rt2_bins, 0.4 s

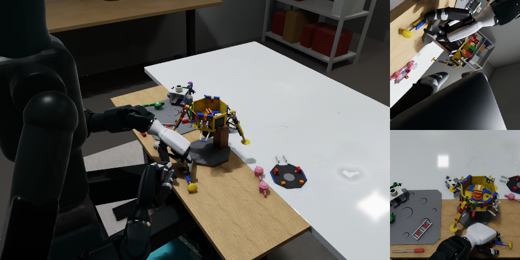R 240 -204 162, 82 55 -15, -25 58 78, 22, tips -30 60 214, -22 99 207, -28 67 143, -46 80 131, -69 90 130. L 321 -127 30, -10 -69 -72, 94 -30 16, 34, tips 6 66 219, 1 120 214, 16 74 153, 34 84 140, 58 94 142. Camera -34 -789 747, 42 69 -58, 85 -52 -1

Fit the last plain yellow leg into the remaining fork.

0 128 128 128 128 128 128 176 128 128 128 128 128 128 128 128 128 128 128 128 128 128 128 132 128 125 125 128 133 144 128 128 128 128 128 128 128 128 128 128 128 128 128 128 128
